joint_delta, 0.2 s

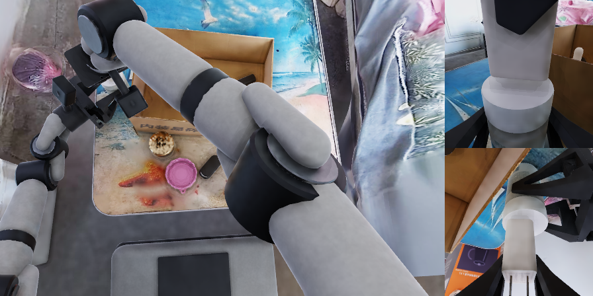R joints -55 -15 -56 -42 -110 -52 -22, 546 136 150, 36 20 -91, -50 87 -1, 25. L joints -7 16 -7 -52 20 -35 -55, 545 142 66, 64 -77 -2, -77 -64 0, 50. Camera 222 -35 737, 24 -7 -97, -7 -100 5

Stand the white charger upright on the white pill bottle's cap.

R508499499501494511505489 L500500500500500500500494
